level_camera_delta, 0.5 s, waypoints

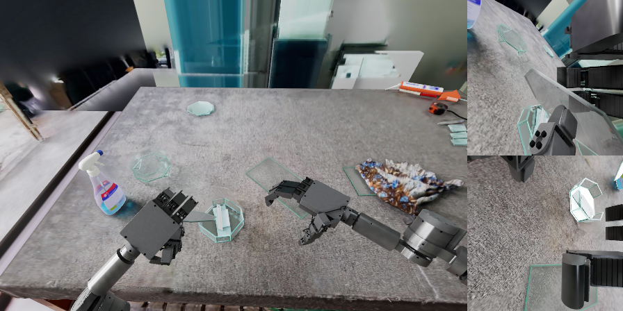R 173 600 351, -37 93 -8, 34 5 -94, 122, tips -60 -28 152, -100 -166 147, -77 -187 143, -6 -90 65. L -149 554 348, 16 79 59, 29 -61 74, 0, tips -59 100 108, -55 108 108, -23 105 98, -11 105 32. Base. Camera 730, -1 69 72, 100 1 0

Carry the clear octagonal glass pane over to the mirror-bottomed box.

R500500500500500500501i500500500m500500500r500500500 L545498538500519501500t500500501i500501501r500500500 B500500500
